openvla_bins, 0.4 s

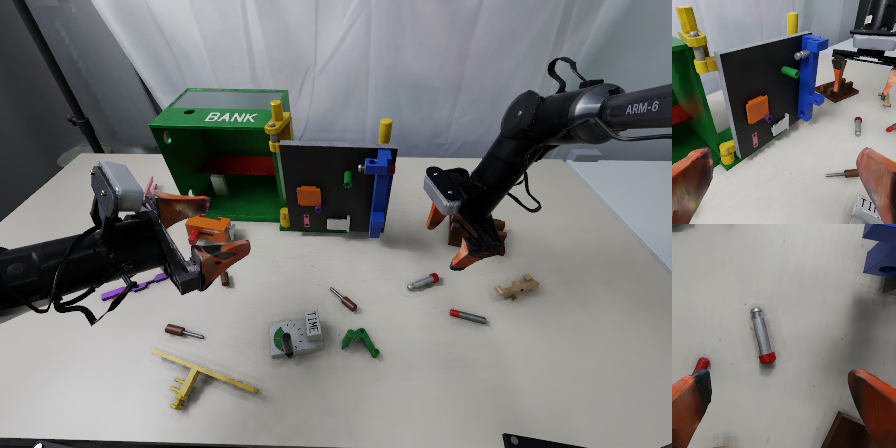R 189 28 526, -29 72 63, -13 -68 72, 99. L -157 2 409, 73 -26 64, 66 54 -53, 100. Camera 481, 0 -72 -70

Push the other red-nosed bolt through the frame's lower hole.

130 135 131 133 119 106 254 128 128 128 128 128 128 255
